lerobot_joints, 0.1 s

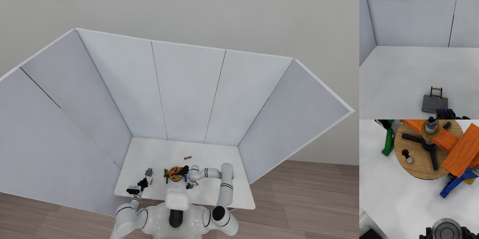R joints 63 88 -153 -95 -109 -69 -143, 255 -104 77, -1 5 -100, 68 -73 -5, 53. L joints 38 -105 119 98 127 -2 212, 293 291 83, 85 -6 -53, -6 -100 1, 11. Camera -51 -41 1334, 63 2 -77, 2 -100 -2
{"right_j1.pos": 63.5, "right_j2.pos": 87.7, "right_j3.pos": -152.8, "right_j4.pos": -95.3, "right_j5.pos": -109.3, "right_j6.pos": -69.1, "right_j7.pos": -143.2, "right_grip.pos": 86, "left_j1.pos": 38.4, "left_j2.pos": -105.2, "left_j3.pos": 119.4, "left_j4.pos": 98.2, "left_j5.pos": 127.2, "left_j6.pos": -1.6, "left_j7.pos": 212.4, "left_grip.pos": 18}

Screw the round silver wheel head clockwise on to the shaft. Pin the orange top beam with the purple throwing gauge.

{"right_j1.pos": 62.9, "right_j2.pos": 83.6, "right_j3.pos": -150.9, "right_j4.pos": -94.1, "right_j5.pos": -104.7, "right_j6.pos": -67.4, "right_j7.pos": -155.0, "right_grip.pos": 20, "left_j1.pos": 42.1, "left_j2.pos": -117.4, "left_j3.pos": 106.7, "left_j4.pos": 109.1, "left_j5.pos": 134.0, "left_j6.pos": 20.6, "left_j7.pos": 212.2, "left_grip.pos": 0}
